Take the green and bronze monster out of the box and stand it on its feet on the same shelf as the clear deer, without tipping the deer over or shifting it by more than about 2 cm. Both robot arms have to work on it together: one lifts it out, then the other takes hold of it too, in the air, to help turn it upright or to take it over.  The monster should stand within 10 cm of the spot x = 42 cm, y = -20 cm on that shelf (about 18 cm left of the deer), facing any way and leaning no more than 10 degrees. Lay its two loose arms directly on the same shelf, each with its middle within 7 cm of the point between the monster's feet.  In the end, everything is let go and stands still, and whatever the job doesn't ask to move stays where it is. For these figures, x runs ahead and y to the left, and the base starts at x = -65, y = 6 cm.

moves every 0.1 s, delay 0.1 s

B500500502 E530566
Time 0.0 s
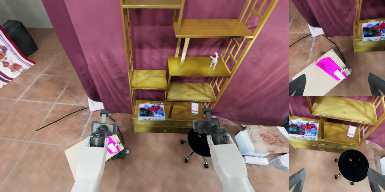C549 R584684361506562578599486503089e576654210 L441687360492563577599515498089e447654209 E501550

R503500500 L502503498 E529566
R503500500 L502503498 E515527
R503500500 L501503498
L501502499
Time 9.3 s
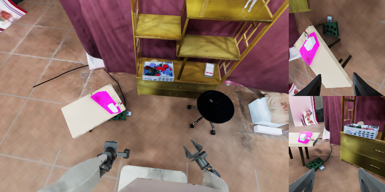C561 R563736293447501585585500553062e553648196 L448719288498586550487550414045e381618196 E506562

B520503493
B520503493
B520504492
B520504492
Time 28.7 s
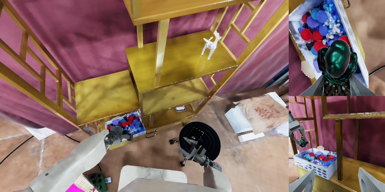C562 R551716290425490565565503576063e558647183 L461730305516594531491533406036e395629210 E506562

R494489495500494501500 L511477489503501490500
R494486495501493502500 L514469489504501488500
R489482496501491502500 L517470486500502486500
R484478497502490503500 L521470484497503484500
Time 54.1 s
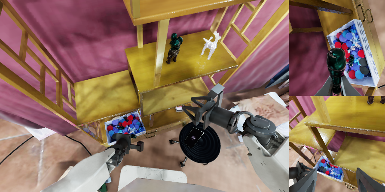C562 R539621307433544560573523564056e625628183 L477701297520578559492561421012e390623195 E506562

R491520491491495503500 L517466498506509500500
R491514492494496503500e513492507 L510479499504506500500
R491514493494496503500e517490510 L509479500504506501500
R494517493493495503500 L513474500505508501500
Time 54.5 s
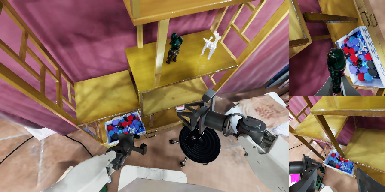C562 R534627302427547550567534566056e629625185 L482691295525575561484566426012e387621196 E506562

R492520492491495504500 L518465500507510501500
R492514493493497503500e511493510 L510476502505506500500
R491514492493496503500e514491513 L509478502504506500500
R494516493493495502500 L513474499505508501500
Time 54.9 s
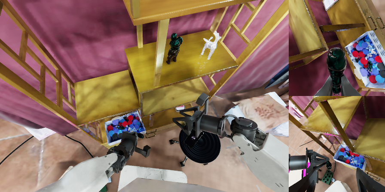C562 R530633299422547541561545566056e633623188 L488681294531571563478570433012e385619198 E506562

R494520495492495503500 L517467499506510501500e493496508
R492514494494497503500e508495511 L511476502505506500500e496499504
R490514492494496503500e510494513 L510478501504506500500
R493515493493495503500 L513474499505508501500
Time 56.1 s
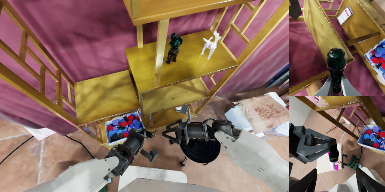C562 R519651289410543512541571557056e637620199 L499661293543563564465578447012e381617204 E506562

R497509498497497502500
R501508504498499501500
R498508499497498501500
R495507496497498501500e505497512
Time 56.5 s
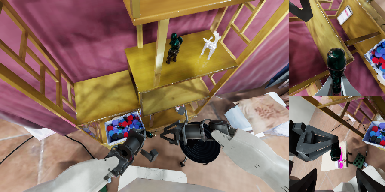C562 R518654288409540507537575555056e638619203 L499661293543563564465578447012e381617204 E506562

R494506496497498501500e506495514
R498505500498498501500
R503503505
R501503502
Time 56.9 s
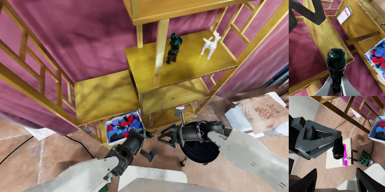C562 R516656286408539502534578553056e639619206 L499662293543563564465577447012e381617204 E506562

Re503498504
Re503498503
hold
R502500502
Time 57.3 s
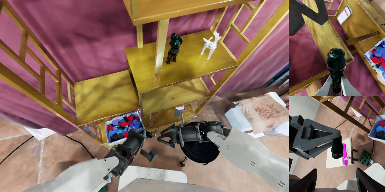C562 R515657285408539501533578553056e640618207 L499662293543563564465577447012e381616204 E506562

R502500501
hold
hold
hold
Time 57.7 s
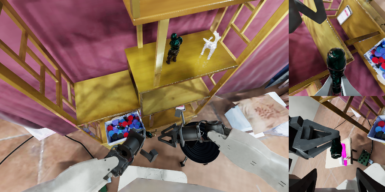C562 R516657286408539502534578553056e640618207 L499662293543563564465577447012e381616204 E506562

hold
R491504502500500500495
R482508503500500500495
R477507503500500501492
R477506501499500501492e489511512
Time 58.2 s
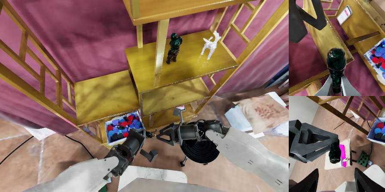C562 R511658287408538503534578553050e638620209 L499662293543563564465577447012e381616204 E506562

R483506501500500500492e494506513
R492503505
R495502507
R492504503
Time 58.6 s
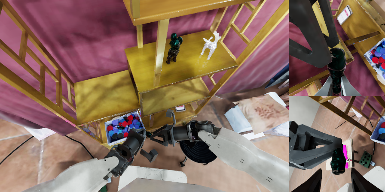C562 R507659287408539502534578553042e635622212 L499662293543563564465577447012e381616204 E506562

R490505501
R490505500e498502510
R491504501e499500512
R493503504
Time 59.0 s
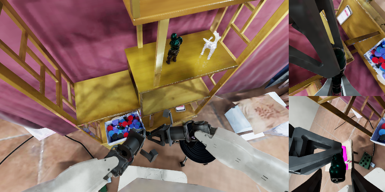C562 R504661286408538501533578553042e634623214 L499662293543563564465577447012e381616204 E506562

R497502506
R498503502
R498502500
R498502500
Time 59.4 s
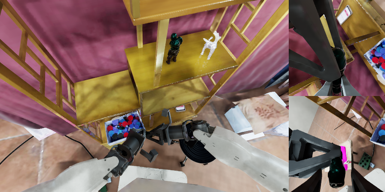C562 R503661288408539502534578553042e634623215 L499662293543563564465577447012e381616204 E506562

R498502500
R499502500
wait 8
R500501500500500500495
R500501500500500500495
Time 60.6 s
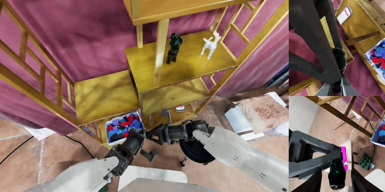C562 R503661288408539502534578553041e633623216 L499662293543563564465577447012e381616204 E506562

R500501500500500500492
R500501500500500500492
R500501500500500500492
R500502500500500500492
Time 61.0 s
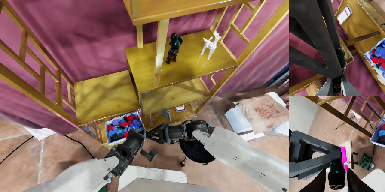C562 R503661288408539502534578553029e633623216 L499662293543563564465577447012e381616204 E506562

R500501500500500500492
R500501500500500500492
R500501500500500500492
R500502500500500500492
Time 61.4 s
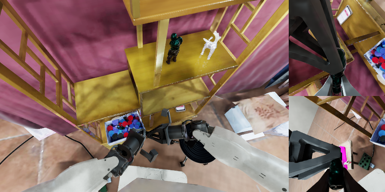C562 R503661288408539502534578553017e633623216 L499662293543563564465577447012e381616204 E506562

R500502500500500500493
R500501500500500500495
R500501500500500500495
R500502500500500500506
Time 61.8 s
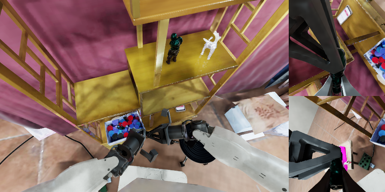C562 R503661288408539502534578553016e633623216 L499662293543563564465577447012e381616204 E506562

hold
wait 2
L500501500500500500516
L500501500500500500516
L500502500500500500511
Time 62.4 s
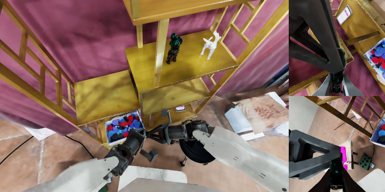C562 R503661288408539502534578553016e633623216 L499662293543563564465577447021e381616204 E506562

L500502500
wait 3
R511496500 L492495495
R522492500 L483489491
R530485504503502497500 L474502490497497501500
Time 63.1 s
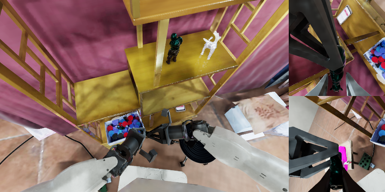C562 R504660288408538502534578553016e635622215 L497660292543563564465577447026e380615204 E506562

R534482509507504494500 L471520491494494501500
R522485505506502496500 L479523494494495501500
R517487504506502496500 L483526496495495501500
R517485507508504494500 L484530500494494500500
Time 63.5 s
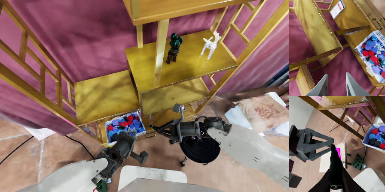C562 R514652291410543509540572557016e643614213 L488665290539568562467574441026e374608202 E506562

R518478509510505494500e519479498 L482535502493493500500
R521479511511505493500e519478498 L482538501493492501500
R520481511511504493500 L484536501493492500500
R519480511511504493500 L484536501493492500500
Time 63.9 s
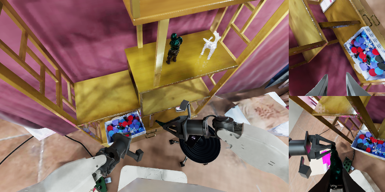C562 R521645294415548520549560563016e648608212 L480677291533573559472568432026e375609200 E506562

R511488505506503496500 L490523501496495500500
R512488506506503495500 L491523501496496500500
R514485510508504494500 L488529501495494499500
R516479509510504494500 L483536503494492500500
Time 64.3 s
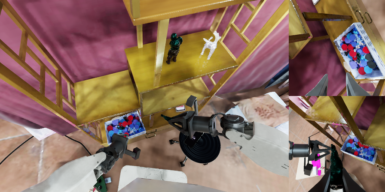C562 R525639297420552530557550566016e652603211 L475687291528578556477563425026e378611198 E506562

R513486508507503496500 L489525500496495500500
R513488507507503495500 L492523500495496500500
R514485509509504494500 L489528502494494500500
R515479509510504494500 L484536504494492500500
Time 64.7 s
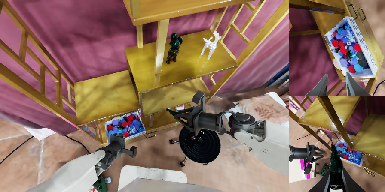C562 R531632301425553540563538568016e655598210 L470698292524582553482557420026e381614196 E506562

R512486507507503495500 L490524503496495500500
R512488507507503495500 L492523505496497500500
R514484509508504494500 L491527510495496500500
R516480510510505494500 L487535513493494501500
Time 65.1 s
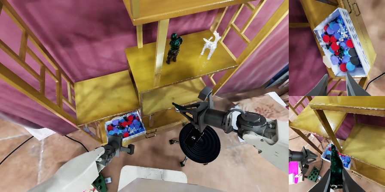C562 R535626304431554549569526568016e657594210 L465708293520585548487551415026e384618196 E506562

R512486509507503495500e504495497 L493522509496496501500
R510489510505505496500e500502499 L496520512496498501500
R510488514505507495500 L495525516495498501500
R509486514506508494500 L491533522494497502500
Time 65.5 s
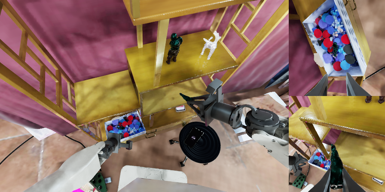C562 R541618310440553560576513564016e659591209 L461718297515589543490544411026e388622200 E506562

R504490509504504496500 L496520516497498501500
R502490514503506498500 L498518518496499501500
R503492520503509497500 L498524518494500502500
R502490524503511497500 L495531524493499503500
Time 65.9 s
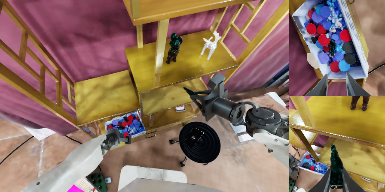C562 R544615314450553568582505556016e657594211 L457727303512592536490537408026e393627206 E506562

R498493515502507499500 L499516522
R497496517500507499500 L498516522498499501500
R498499521499510498500 L497524520495500502500
R496496527499512499500 L495532521493499503500
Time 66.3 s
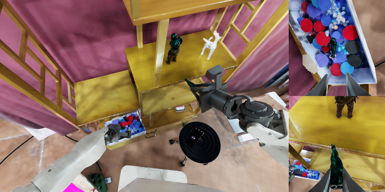C562 R545613322462554575589501545016e652602217 L455736311508595530490531405026e398632214 E506562

R492496516500507501500e484517520 L501517520497499501500
R493497515499507501500e484514521 L501517521497499501500
R500499520499509499500 L498522520496500502500
R498496523500510499500 L495525519495499502500
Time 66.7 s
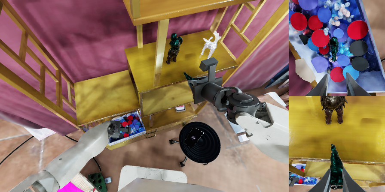C562 R544612329472556578595502532016e644611225 L453745318505597524490524403026e405635223 E506562

R493498517499507500500 L500518518496500501500
R494500509499503500500e491505515 L503510512
R496500510500504500500e483515507 L505504506
R501499513500506499500 L503502500
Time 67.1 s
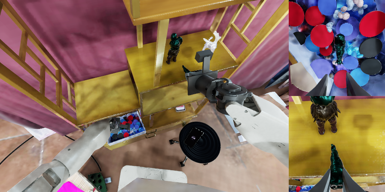C562 R542611335479557580597501524016e635618231 L451750324503598520490520402026e410638230 E506562

R499501513499507500500 L503503498
R490510506496505502500e417565477 L503503498
R493511506496506501500e427543477 L503502498
R498507510497508501500e442529484 L503502499
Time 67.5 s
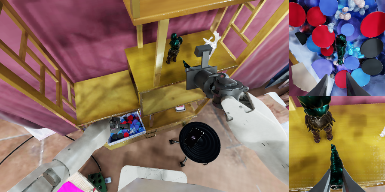C562 R543609339484556581598500519016e621629229 L451750324503598519490520402026e411637231 E506562

R498505509497507501500e453510486 L504499498
R495504507497505501500e467504492 L504497501
R496500504498503500500 L505495503
R499498501 L503496501
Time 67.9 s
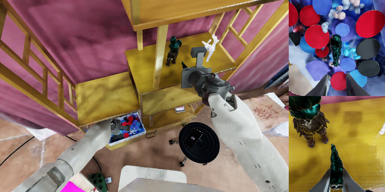C562 R540618343489558581599501512016e604641226 L449758322502598518491518402026e413641231 E506562

R501497500 L504497501
R501497500 L504498500
R500498500 L503499500
R500498500 L503499500
R500498500 L503499500
R501498500 L503498500
R500498500 L503498500
R500498500 L501498500
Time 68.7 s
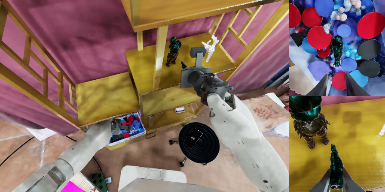C561 R540617343490558581599501512016e604641227 L450757322502598518492519402026e415641231 E506562

R500498500
R500497500
R501498500
R500498500
R499503507 L501510503497501499500
R498507514 L501519505494502498500
R498505512e509492511 L502515506495501499500
R497503511e513490511 L503509507497500499500
R499505512 L503510505497500499500
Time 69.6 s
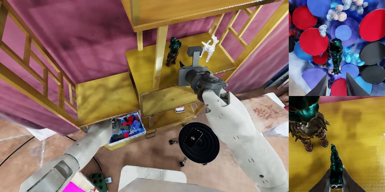C561 R539620347490559580599501512016e604640229 L450763323504599514490514402026e419642235 E506562

R503504511 L501509501497500499500
R502505505 L502507500
R500506502e513492501 L501507501499500499500
R500508501e515491501 L502508500
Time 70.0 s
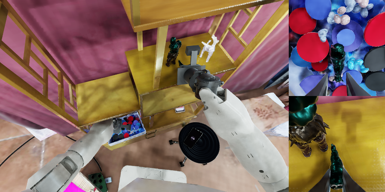C561 R539622349490558581599501511016e607638232 L450767324505599511489511401026e423642239 E506562

R504506502 L502507501498500499500
R505502502 L502505501
R503501501 L502504502
R502501501 L502504502
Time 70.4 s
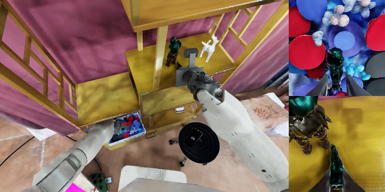C561 R538624349490558581599501512016e610637232 L450770324506599509489509401026e426643241 E506562

R502500501e510493501 L502505500
R502500501e510493501 L502504500
R503500501 L502502501
R503500501 L502502501
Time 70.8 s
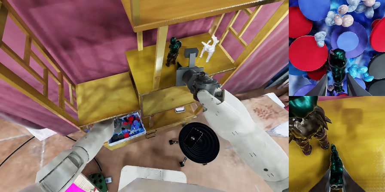C561 R538624350490558581599501512016e611636233 L450771324506600506490507401028e427643243 E506562

L502502501
L502502501
L502502500
L502502500
L501502500
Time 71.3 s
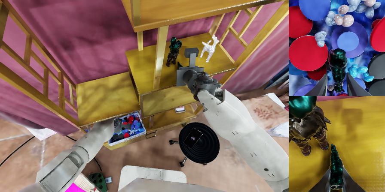C561 R539624350490558581599501512016e612636233 L450771324506600506490507401028e428643243 E506562

L502502500
L502502500
L501502500
L501502500
L502502500
R500499500501500500518 L501502500501500500495
R500499500501500500518 L502502500501500500495
R500499499500499500513 L501502501502500500492
R497498499 L502502502502500500492
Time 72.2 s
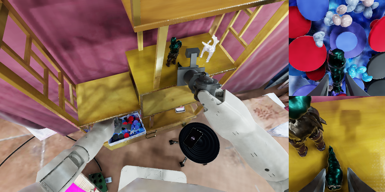C561 R540624350492557582599499511032e612635233 L450771324506600505490506401023e428643244 E506562

R496499499 L502501502503500500492
R496498499 L501500496499500500493
R496498499 L500500496499500500493
R496498499 L499500497499500500495
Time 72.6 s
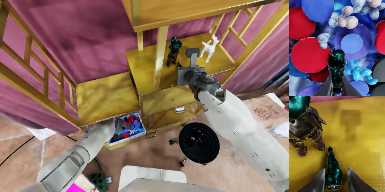C561 R540624350491557582599499511033e613635233 L451771325506599508490509401012e428643244 E506562

R496498499 L500500497499500500495
R496498499 L500500498500500500495
R496499499 L500500498500500500495
R497499499 L500500497499500500506
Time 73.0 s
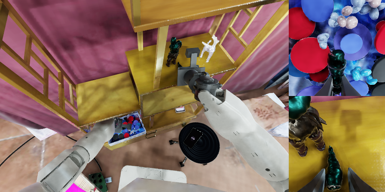C561 R540624350491557582599500511033e613635233 L451771325506599508490509401011e428643244 E506562

R499499499 L500500497
R498498499 L500500497
R498498499 L500500498
R498498500 L500500498
R499498499
R498498499
R498498499
R498498500
R499498500
R499498499
R498498499
R498498499
R500490489 L499485496503500501500
R501483478 L499470494507499502500
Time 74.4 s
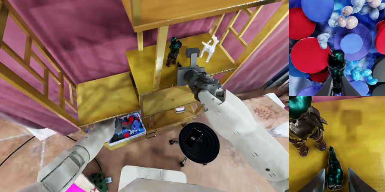C561 R540624350490557581599500512033e613635232 L451771325506599509490509401012e427643242 E506562

R503478471501499500500 L500462490508500501500
R505481470502498501500 L492461490508499502500
R501488477501498501500e514494486 L487471496506499503500
R505493481503494500500e534482488 L497472493507500501500
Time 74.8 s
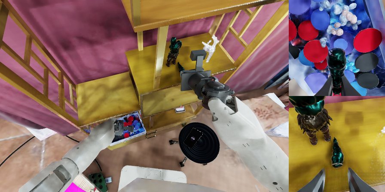C561 R540618340487557581599502515033e613636226 L454759320504598518490518402012e417641230 E506562

R509494482505491500500 L504468490509500499500
R514492479507490500500 L513463484510501497500
R512497485504495499500e540475488 L504479485505500499500
R510499486503494499500e538473490 L502480485505500500500
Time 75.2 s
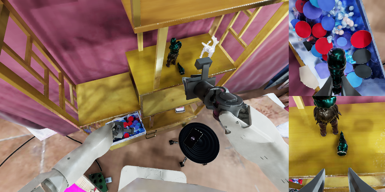C561 R542618332476552582596502527033e629628218 L459749314507596528490528405012e409639219 E506562

R506496484505491501500 L503472489508500500500
R510494482506490501500 L509462489511500498500
R512498487503495499500 L505476488506500498500
R507501486502494500500e527474490 L505479484505500499500
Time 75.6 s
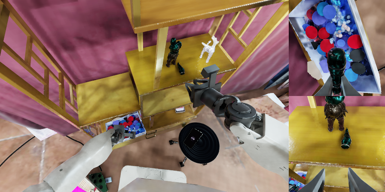C561 R543617327465547581592503538033e641618213 L461740310508592537492538408012e404636211 E506562

R502499484504491502500e528470488 L506472486508500499500
R506500479504489501500 L510463486510501498500
R509502486502494499500 L505476487505501499500
R504505487500494501500 L505477489505501499500
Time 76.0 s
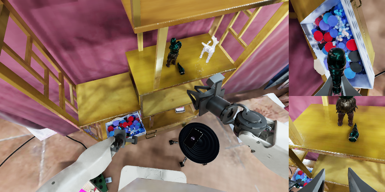C561 R544618320454543577587505550033e650608208 L465732303511589545492546411012e400633203 E506562

R496505484499491504500 L508469493508501499500
R498509480498490504500 L513460492510503499500
R502507487499494501500 L508474491506502499500
R499510490497496501500 L508476493505503499500
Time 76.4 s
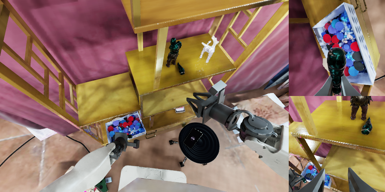C561 R542621314442541570580510560033e655601204 L469721299513584553492554416012e397629197 E506562

R492512488495494504500 L511470495506505499500e485490498
R489515485493493505500 L515460497508506499500e483488499
R495511491495496503500 L509471500505504500500
R494511493495497503500 L508473501504505500500
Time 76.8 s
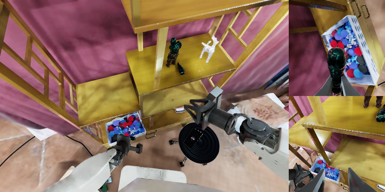C561 R539626309434543562574519565033e656599203 L475712296518580557488560421012e393626195 E506562

R490514491493495504500 L512468502505506500500
R488517489491495504500 L516460501507508500500
R491510494494497503500e493512500 L511471502505505499500
R491509495494497503500e493513500 L510473501504505499500
